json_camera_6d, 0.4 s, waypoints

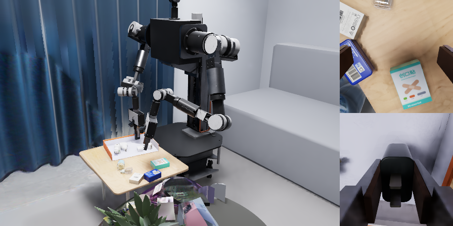R -216 142 2035, 1 94 34, -55 -27 79, 20. L -135 174 1682, -25 92 30, -13 -34 93, 70. Base. Camera 898, 0 -94 -34
{"right": {"position": [-0.216, 0.142, 2.035], "rotation": [-0.834, 0.197, -0.516, -0.552, -0.273, 0.788], "gripper": 0.020}, "left": {"position": [-0.135, 0.174, 1.682], "rotation": [-0.959, -0.198, -0.204, -0.127, -0.343, 0.931], "gripper": 0.070}, "base": [0.000, 0.000, 0.000]}

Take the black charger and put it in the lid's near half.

{"right": {"position": [-0.216, 0.145, 2.039], "rotation": [-0.834, 0.197, -0.516, -0.552, -0.273, 0.788], "gripper": 0.016}, "left": {"position": [-0.099, 0.249, 1.629], "rotation": [-0.809, 0.178, -0.560, -0.588, -0.279, 0.760], "gripper": 0.071}, "base": [0.000, 0.000, 0.000]}
